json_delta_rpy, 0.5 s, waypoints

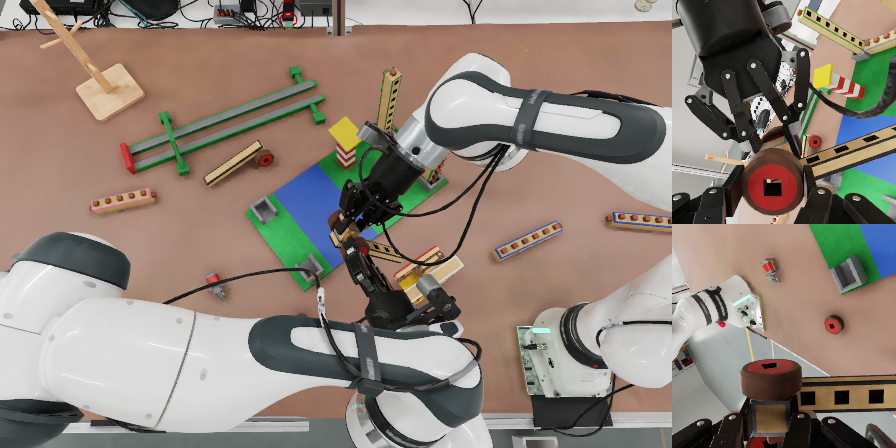R 168 -3 335, -52 58 -63, 1 -73 -68, 32. L 118 -17 352, 86 35 -36, -16 -48 -86, 51. Camera -87 15 1036, 35 1 -94, -1 -100 -1

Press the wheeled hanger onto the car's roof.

{"right": {"position": {"x": -0.8, "y": -0.8, "z": 0.4}, "rotation": {"roll": 0.1, "pitch": 0.0, "yaw": 0.4}, "grip": 0.00}, "left": {"position": {"x": 3.7, "y": -1.8, "z": -3.5}, "rotation": {"roll": 0.2, "pitch": -0.1, "yaw": 0.0}, "grip": 0.13}}
